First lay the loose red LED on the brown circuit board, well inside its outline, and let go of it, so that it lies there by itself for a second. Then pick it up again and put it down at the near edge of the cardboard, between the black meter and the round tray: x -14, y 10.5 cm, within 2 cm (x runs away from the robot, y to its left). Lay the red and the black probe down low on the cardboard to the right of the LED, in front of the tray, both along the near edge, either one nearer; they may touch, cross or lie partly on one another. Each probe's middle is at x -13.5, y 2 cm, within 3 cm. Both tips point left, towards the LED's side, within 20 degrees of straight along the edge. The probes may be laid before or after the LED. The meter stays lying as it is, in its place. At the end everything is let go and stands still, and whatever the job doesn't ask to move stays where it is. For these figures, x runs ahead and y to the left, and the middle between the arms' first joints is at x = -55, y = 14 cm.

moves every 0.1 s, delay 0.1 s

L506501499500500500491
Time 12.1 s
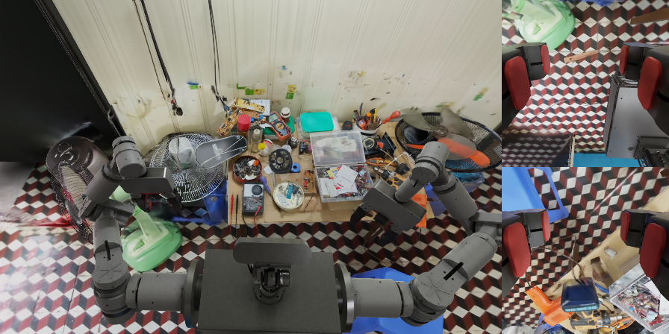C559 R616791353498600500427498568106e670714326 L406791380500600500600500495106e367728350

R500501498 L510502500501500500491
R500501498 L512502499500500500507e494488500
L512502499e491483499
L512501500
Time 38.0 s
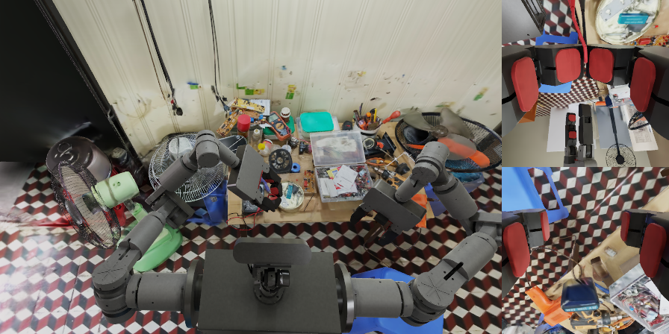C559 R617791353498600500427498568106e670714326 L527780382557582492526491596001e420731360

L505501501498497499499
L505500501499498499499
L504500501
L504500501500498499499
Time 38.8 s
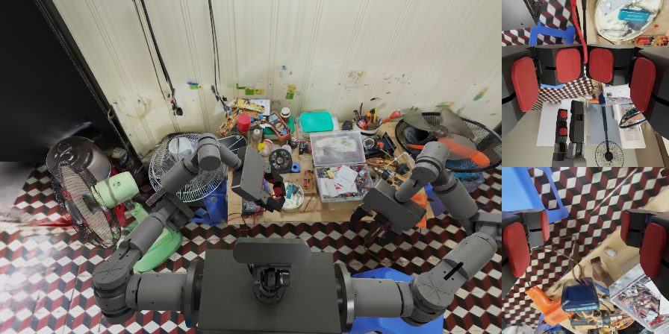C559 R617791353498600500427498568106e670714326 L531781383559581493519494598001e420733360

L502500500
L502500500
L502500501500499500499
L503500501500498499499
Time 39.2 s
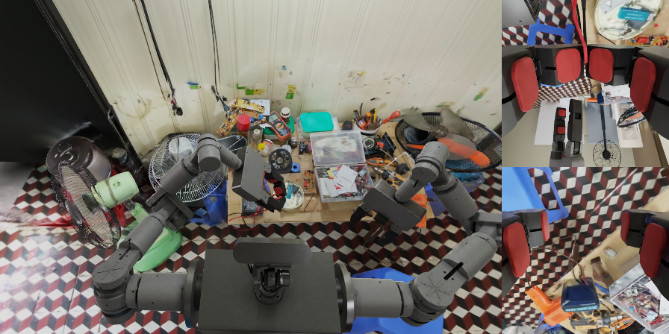C559 R617791353498600500427498568106e670714326 L532781383560580494517494598001e420734360

L503500501
L503501500499499500499
L502500501
L502500501499499499499
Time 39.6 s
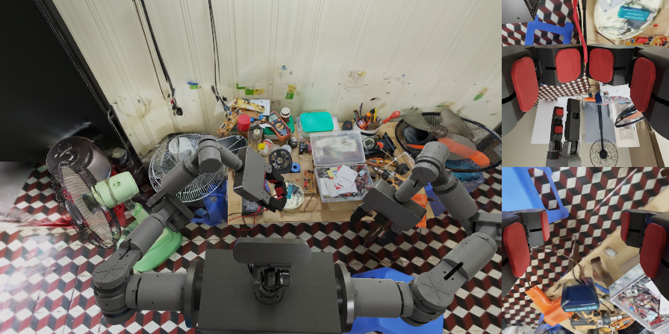C559 R617791353498600500427498568106e670714326 L533781383560580495515495599001e420735360

L502500500
L502500500500498499499
hold
hold
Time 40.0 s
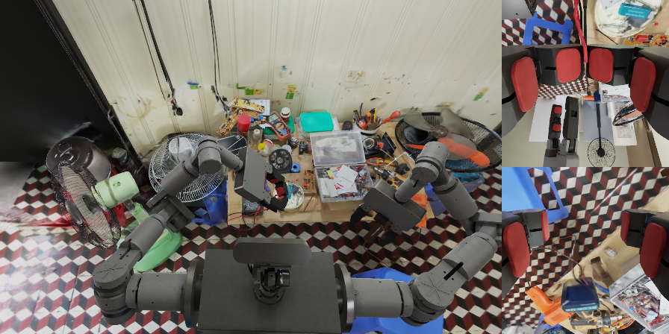C559 R617791353498600500427498568106e670714326 L534781383561579495513496599001e420735359

hold
hold
hold
hold
hold
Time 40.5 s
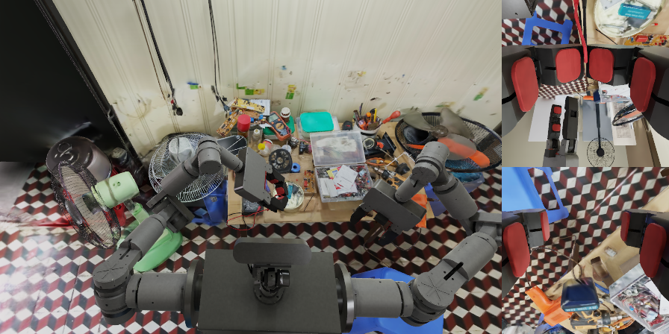C559 R617791353498600500427498568106e670714326 L534781383561579495513495599001e420736359

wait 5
L501506501
L502512501500499499499
L502510500
L501510501
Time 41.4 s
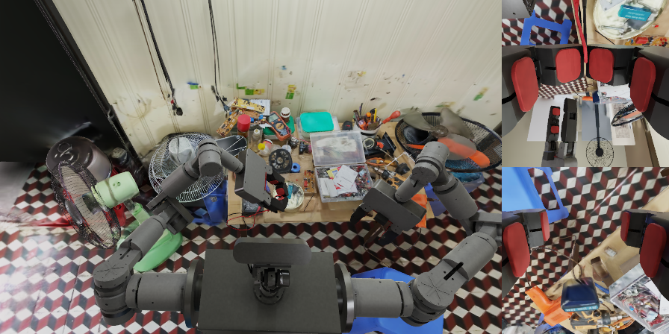C559 R617791353498600500427498568106e670714326 L534784383562578496512496599001e419738358

L501512501499499499499
L502509501
L502510500
L502512501500499499499
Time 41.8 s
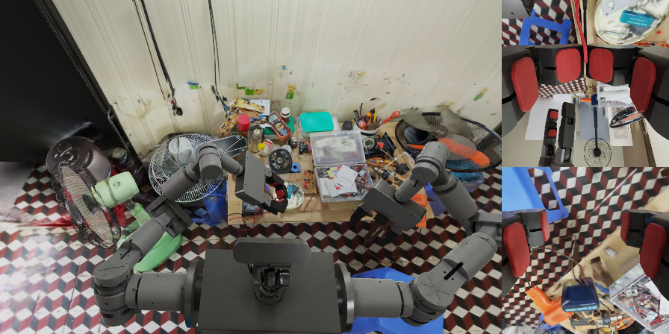C559 R617791353498600500427498568106e670714326 L535788384563578496511497599001e418742357

L501509501
L501510500
L503512501500499499499
L504511501
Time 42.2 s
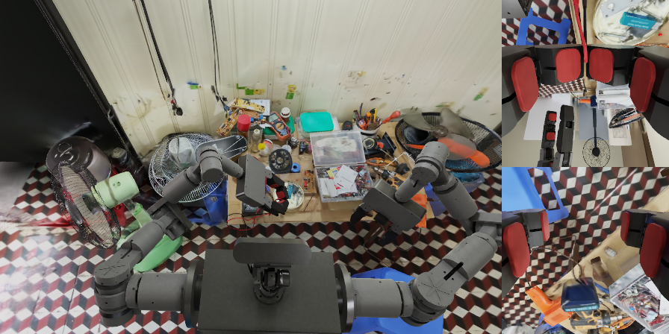C559 R617791353498600500427498568106e670714326 L536792384564577497510496599001e418745356

L503511500
L503509500501500499499
L504508501e503512493
L505509501500499499499
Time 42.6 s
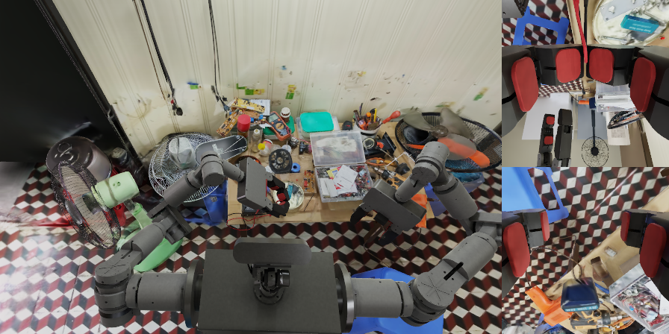C559 R617791353498600500427498568106e670714326 L537797385565576498509496599001e418749354

L506509500
L509507500
L511506500500500499499
L513504500
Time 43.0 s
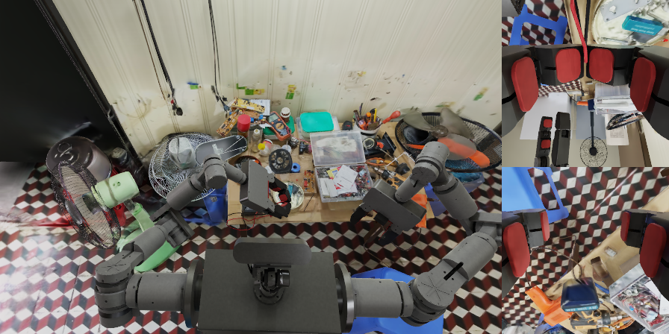C559 R617791353498600500427498568106e670714326 L540800385565576498508496600001e420752352

L513504500500500499499
L513503500
L514503500500500499499
L513503500
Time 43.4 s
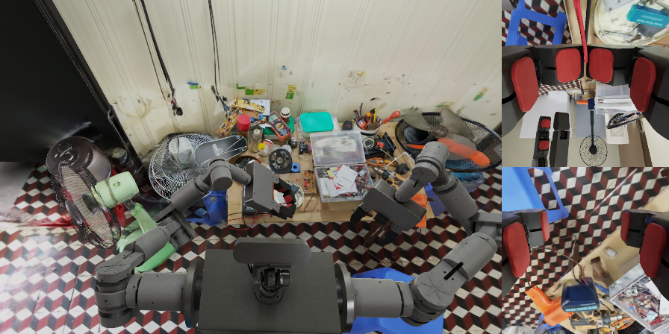C559 R617791353498600500427498568106e670714326 L545802385566575498508496600001e423752351

L513503500500500498499
L513504500
L513506500
L508503500
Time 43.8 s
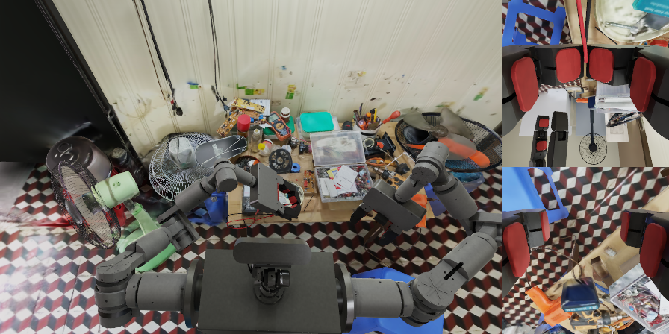C559 R617791353498600500427498568106e670714326 L551804385568573498507496600001e425753350

L508503500499501499499
L511506500e500497502
L510506500500500499499e499498502
L509506500500500498499
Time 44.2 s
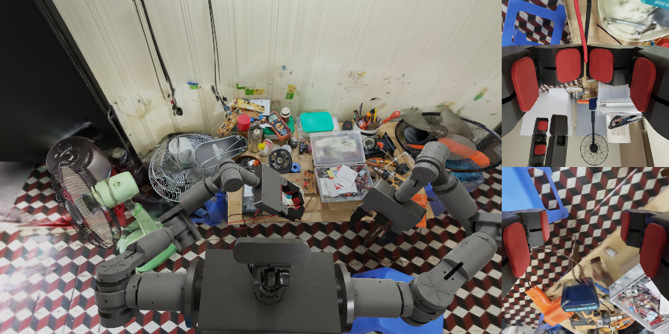C559 R617791353498600500427498568106e670714326 L555807384568573497508497600001e427752350

L510508501
L509507500
L510507500499500499499
L511508500499500498499
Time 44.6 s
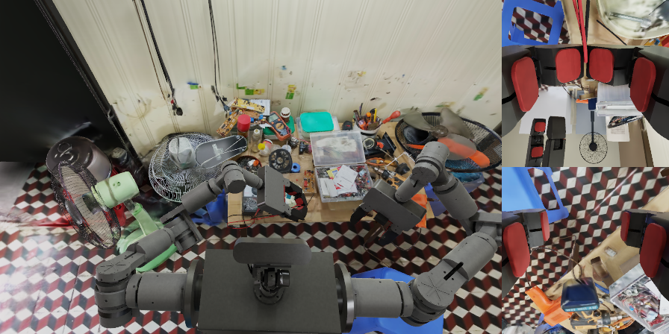C559 R617791353498600500427498568106e670714326 L558809385569572497508497600001e428752350

L509507500
L509508501499500498499e499499501
L509509501e498499502
L507508500499500498499
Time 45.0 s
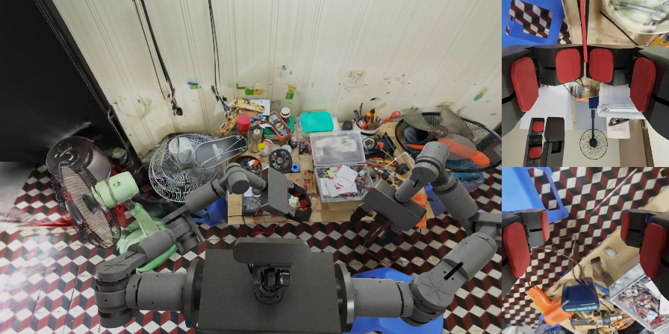C559 R617791353498600500427498568106e670714326 L563811384572570496508498600001e430752349

L508508500
L509509501500500498499
L507508500500500498499
L507508500
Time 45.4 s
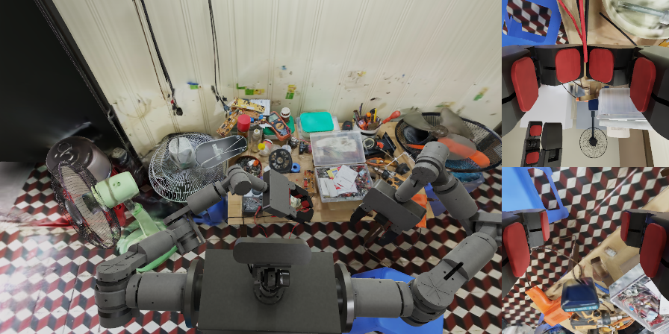C559 R617791353498600500427498568106e670714326 L566816385573568495508499600001e431753348

L507508500500499499499e498499501
L506506500e496500501
L504506501501500499499
L505505501
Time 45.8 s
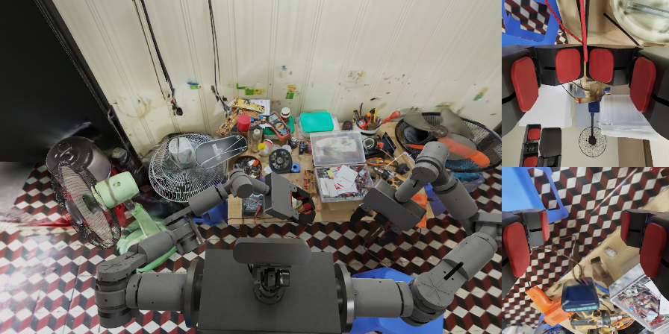C559 R617791353498600500427498568106e670714326 L569819384574567496507498600001e431754348

L505505500501499499499
L505504500
L504503500
L505502500
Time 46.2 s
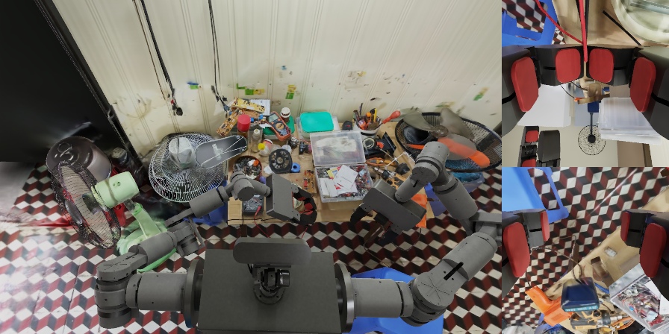C559 R617791353498600500427498568106e670714326 L571821384575566497506498600001e432755347

L505502500
L504502500500499499499
L503502500
L503502500
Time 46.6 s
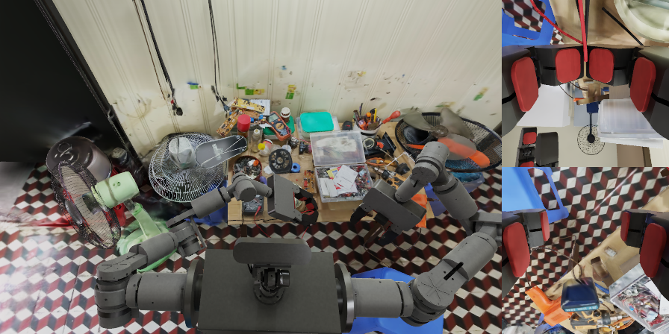C559 R617791353498600500427498568106e670714326 L573822385576565498506497600001e433755346

L503500500
L503500500
L503500500501500500499
L502501500
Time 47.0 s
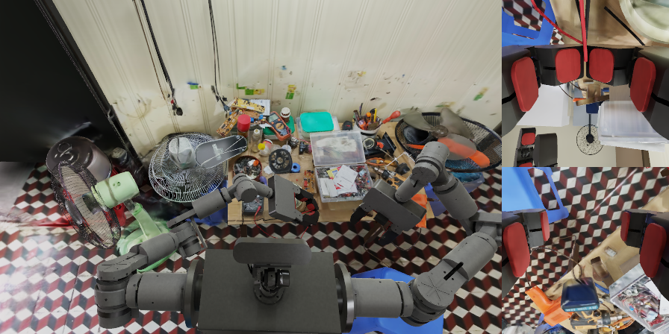C559 R617791353498600500427498568106e670714326 L573823384576565498505498600001e434755346

L502501501
L502501501
L502500500
L503500500501500499499
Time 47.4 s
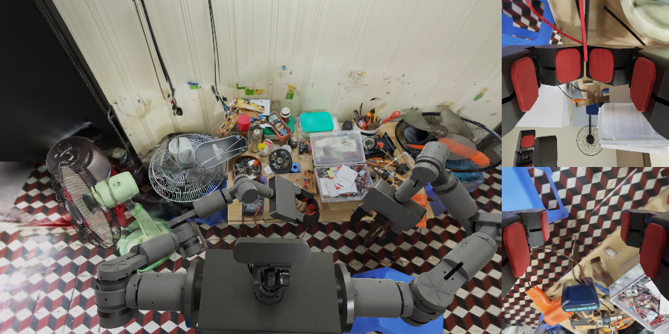C559 R617791353498600500427498568106e670714326 L574823384575566498505497600001e435755345

L503500500
L503500500
L503500500
L502500500
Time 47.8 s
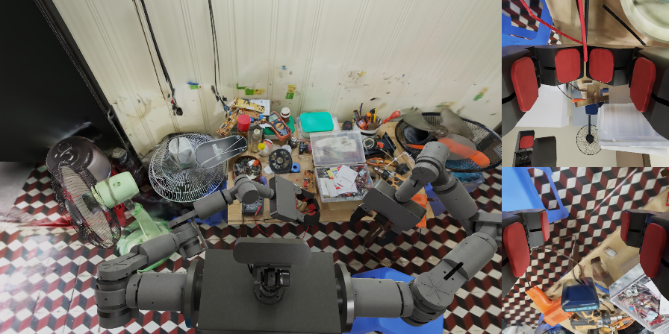C559 R617791353498600500427498568106e670714326 L575824385576565499505496600001e435755345

L502500500
hold
hold
hold
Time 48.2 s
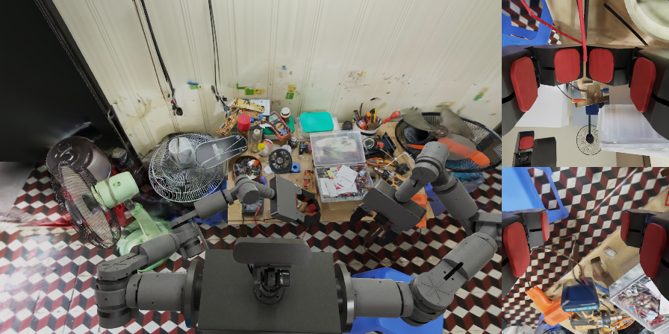C559 R617791353498600500427498568106e670714326 L575824385576565499505496600001e435755345

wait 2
L499500500
L498500500
L498499500
L498500500
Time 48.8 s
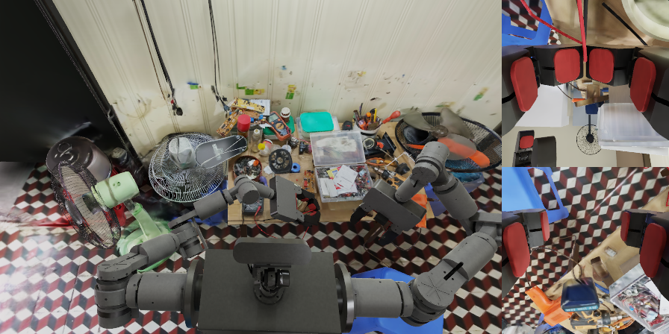C559 R617791353498600500427498568106e670714326 L575824385576565499505496600001e435755345

L498501500
hold
L498500500
L498500500
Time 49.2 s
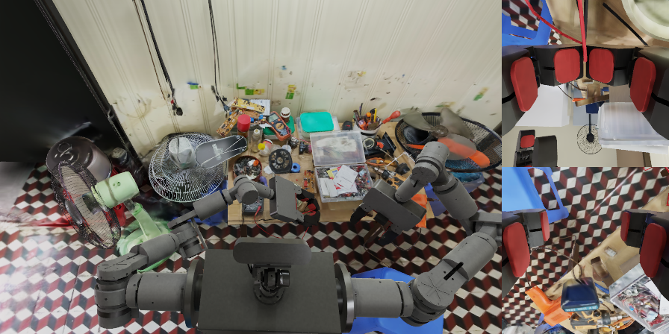C559 R617791353498600500427498568106e670714326 L575823385576565499505496600001e435756345

L497500500
L497500500
L498501499
hold
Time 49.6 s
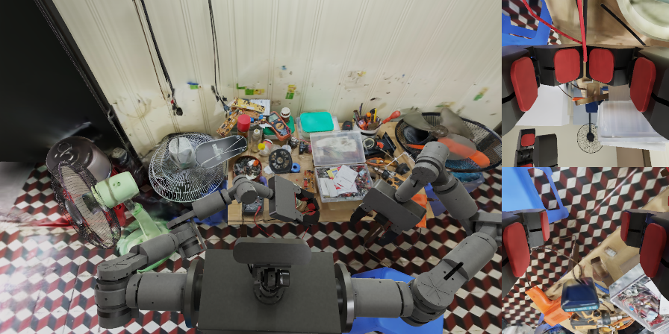C559 R617791353498600500427498568106e670714326 L574823385576564499505495600001e434756345

hold
hold
hold
hold
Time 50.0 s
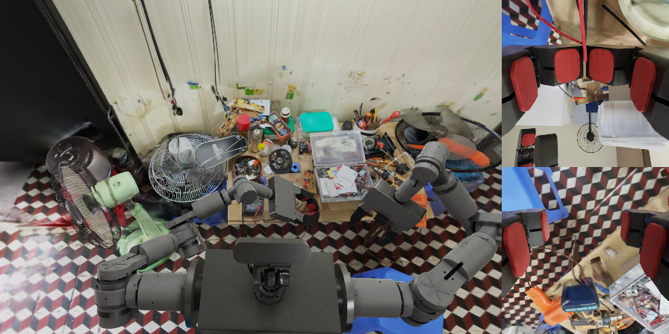C559 R617791353498600500427498568106e670714326 L574823385577564499505495600001e433756345

hold
hold
hold
hold
L498497501500499500514
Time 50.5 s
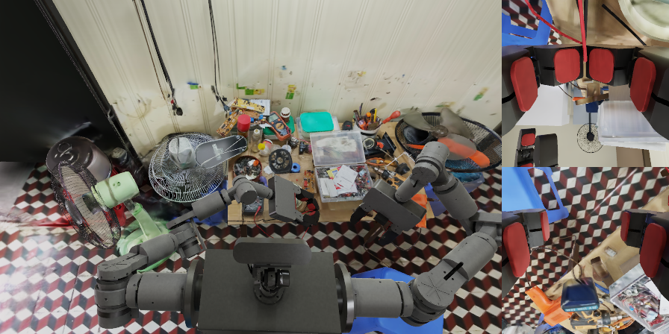C559 R617791353498600500427498568106e670714326 L574823385577564499505495600001e433757345

L497494500500499500506
L494491500500500500540
Re504491496 L493490500500500500540
Re504489495 L492489501500500500517
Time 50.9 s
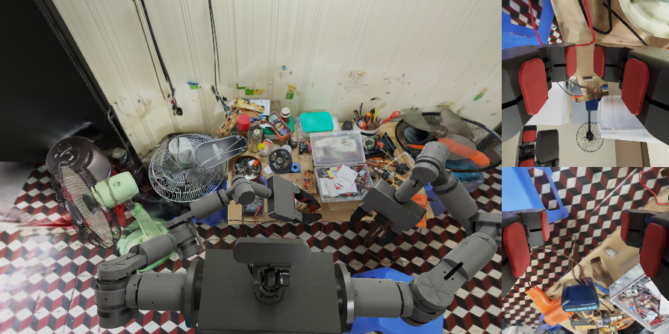C559 R617791353498600500427499568106e670714326 L573820384577564499504496600040e431757345

L491489500500500500505
L490490500
L491489500500500500505
L491489500e496504498
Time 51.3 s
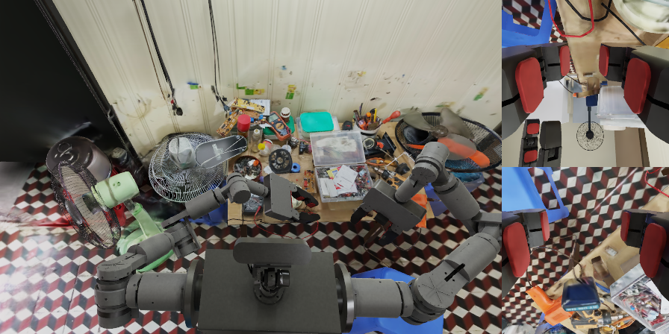C559 R617791353498600500427499568106e671712325 L569816384577564499504496600053e428757346

Re503490495 L491490500e497504497
R497499501500503500500e501489498 L490491501500500500505
R494497503500506500500 L490491499501501501500
R493498503500507500500 L490491499
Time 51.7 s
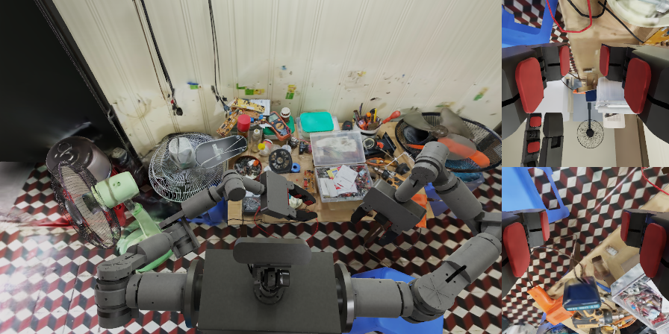C559 R617790353498600500428499569106e671710324 L566811385577564499505495600054e426758346

R493498503500507500500 L489491500500501501506
R493498502500507500500 L490490500
R494498502500506500500 L491492499
R495499502500505500500 L490493499501502501506
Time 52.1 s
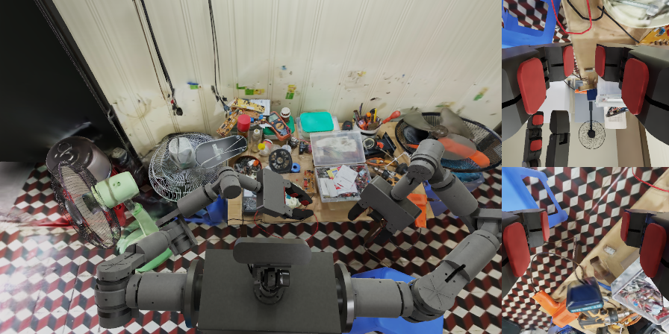C559 R613789355497600500436498577106e669709327 L561808384576565499506495600047e423756348

R496499502500504500500e498491501 L489494499501503502500
R496498502500505499500e498489501 L489493499501503502500
R496499502500505499500 L488492498502503502506
R495499502500505500500 L488492498502502502500
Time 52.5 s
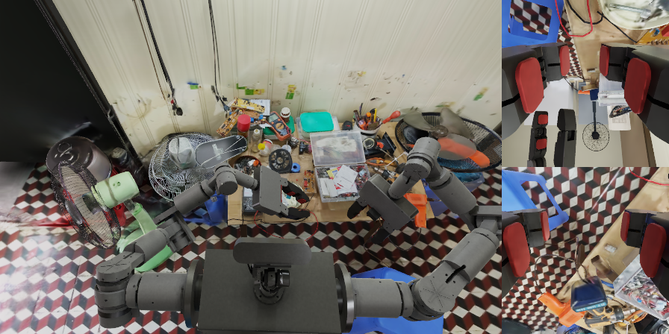C559 R611789356498600501441499581106e667707328 L556805384574567497510494599053e421754350

R495499501500505500500 L488493498501502502500
R495498501500505500500 L488493499501503503506
R496498502500505500500 L489493499501503502500
R496499502500505500500 L489491499501503502500
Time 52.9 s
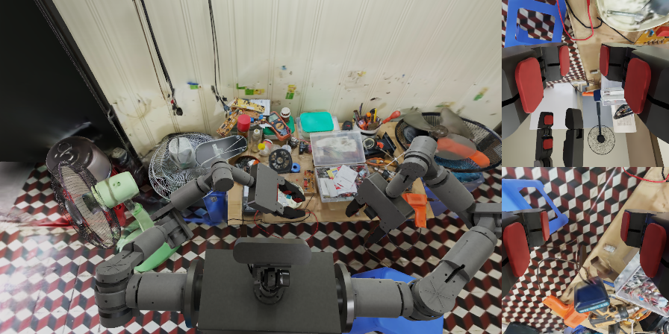C559 R609788356498600501446498584106e666706330 L552802383572569496513492599054e419751352

R496499502500505500500 L488492498501502502500
R495499502499505500500 L488492498502502502500
R495499502499505499500 L488493498501503502500
R496499502500505499500 L488493499501503502500
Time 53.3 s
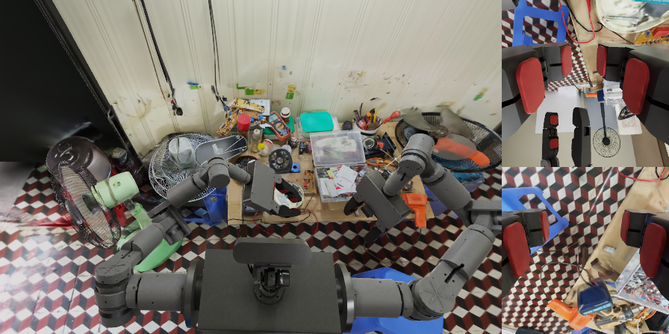C559 R607787357497600500453498588106e664706332 L547799383570571495517491598046e417749354

R496498502500505500500e499492500 L489492498501503502505
R495498502500505500500e499491500 L488493498501503503500
R496499503501505500500 L489492498501502502500
R496499502500505500500 L488492499501502502506
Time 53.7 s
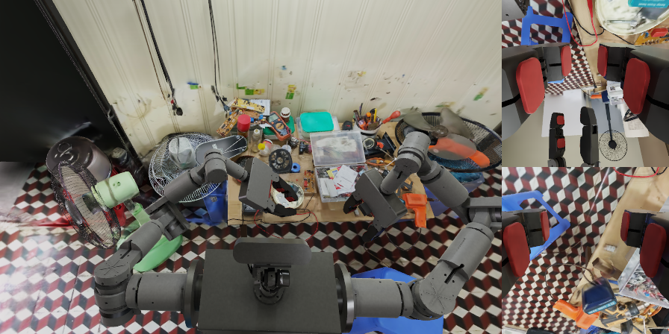C559 R605786358498600500460499592106e662704333 L542795382567574492522490597051e416744356

R496499502500505500500 L488494499501503502500
R496499502500505499500 L488493498502503502500
R496498502500505499500 L488493498502502502506
R496498502500505500500 L488493498501502502500
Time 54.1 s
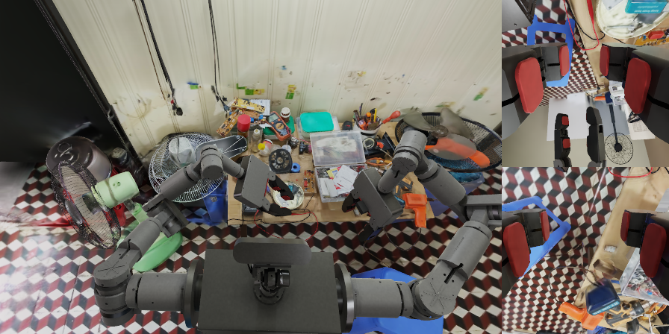C559 R602786359498600500466499594106e660703335 L536792381564576492526489596052e414741358

R496499502500505500500 L488493498501503502500
R496499502500505500500 L488492499501503502509
R496499502500505499500 L488493499501503502500
R497499502500505499500 L488494499501503502500
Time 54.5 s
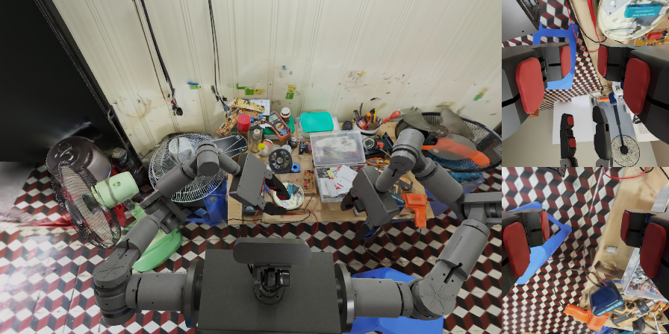C559 R600785360498600500473499596106e659703336 L531789381562578490530488595046e413738359

R497499502500505500500 L487495498501502502509
R496498503500505500500 L487495498501502502500
R496498503500505500500 L487495498501503503500
R496499503500505499500 L487495499502503503509
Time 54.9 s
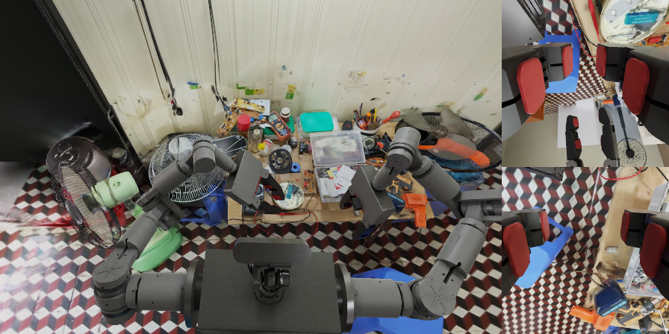C559 R598784360497600500480499598106e657702338 L526787380559580489534488593050e411734361

R496499502500505499500 L486495499502503502500
R496499502500505500500 L487495498501503502500
R497499502500505500500 L488496499501503502509
R497499502500505499500 L487497499501503502508
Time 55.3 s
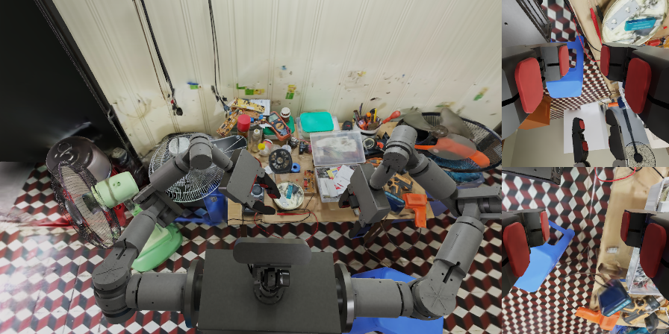C559 R596784361498600500487500599106e655702339 L520785380556582489538487591054e410731362

R496498503500505499500 L486498499501503502508
R496498503500505500500 L486498499501503502500e502501500
R497499503501505500500 L486499499501503502500e504502499
R497499503501505499500 L485500499500503502505
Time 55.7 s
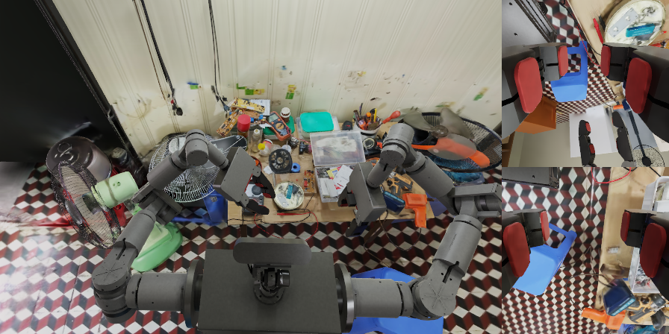C559 R594783362498600500494500600106e652701340 L514784380553584488543486589060e409730362

R496499503500505499500 L486499499500503502500
R496499503500505500500 L486498498501504502500
R497499503500505500500 L487498499501503502507
R497499503500505499500 L487499499501503502505e503501500
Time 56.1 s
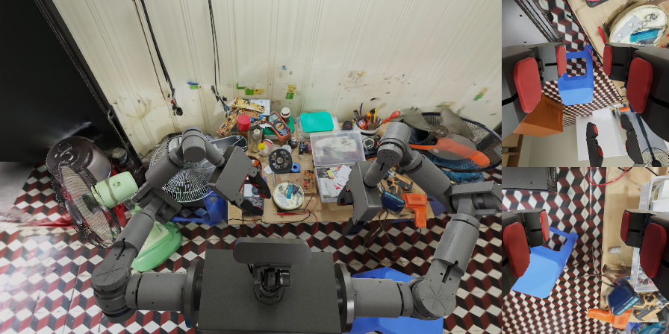C559 R592782363498600500501500600106e650700342 L509784379550586486547487587059e408729362

R496499503500505499500 L486500499501503502511e504503499
R497499503500505500500 L485501499501503502500
R497499503500505500500 L486501499501503502500
R497499503500506499500 L486501500501503502500
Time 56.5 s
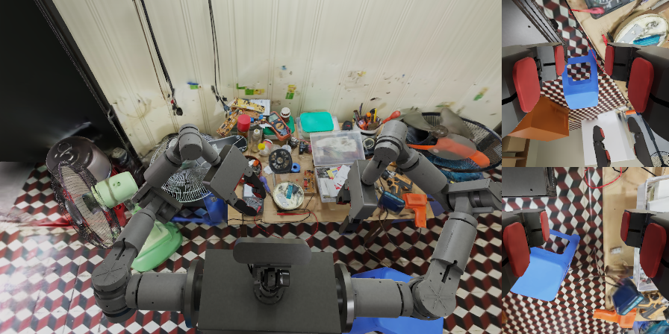C559 R589782364498600500508500600106e648700343 L503784379547587485552487585069e409728362

R497499503501506499500 L486500499501503502500
R497499504501505500500 L486500499500503502500e503501500
R497499504500505500500 L487500499500503502507e505502499
R497499503500505499500 L486501499501503502505
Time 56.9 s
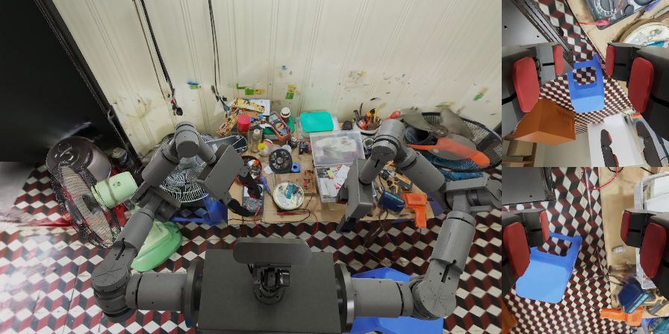C559 R588781365498600500515500599106e647699344 L497784379543589484556488582067e408728362

R497499503500505499500 L486501499501503502509
R497499504500505500500 L486500499501503502500
R497499504501505500500 L486500499501504502506
R497499504501505499500 L486500499501504502500e503502500
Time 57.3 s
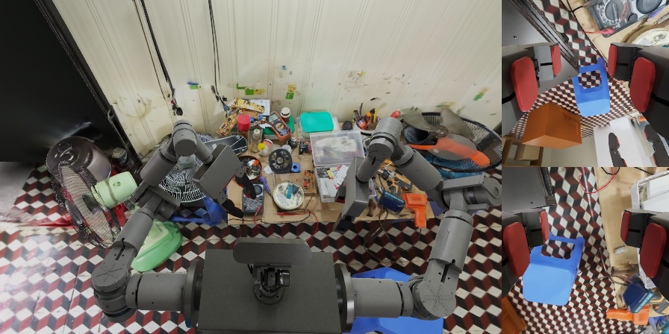C559 R586781366498600500522501598106e644699345 L491784379540590483560488579077e407728362

R497500504500505499500 L486500500501503502500e504503499
R497500504500505499500 L485501500501503502505
R498499504500505499500 L487501499500503502500
R498499504500505500500 L487501499500503502506
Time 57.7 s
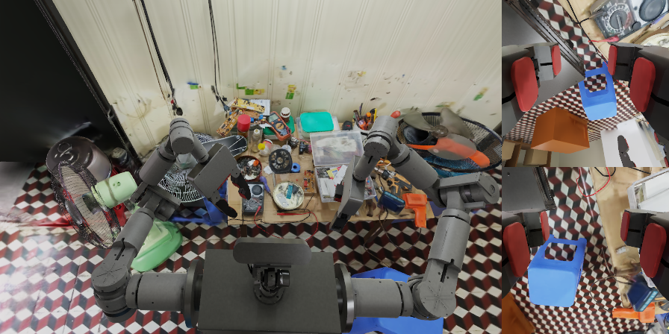C559 R583780367498600500529501596106e642698346 L485784379537591482564489576074e407727362

R497500505501505500500 L486500499501503502510
R497500505501506499500 L485500499501503502500e500502499
R498500504500506499500 L486500499501503502505e500502499
R498499504500505500500 L486501499501503502500
